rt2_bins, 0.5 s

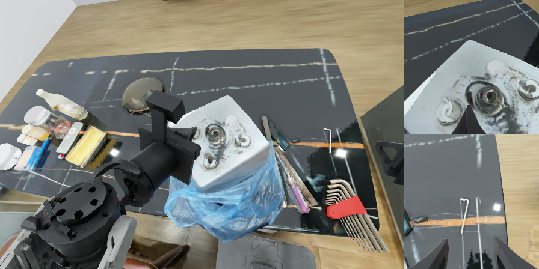R 470 -144 170, 75 6 -66, 2 -100 -7, 42. L 421 269 273, 79 -26 -56, -33 -94 -3, 0. Camera 290 176 556, 40 23 -89, 16 -97 -18

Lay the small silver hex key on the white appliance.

0 139 143 62 133 162 135 137 113 137 117 133 153 93 255
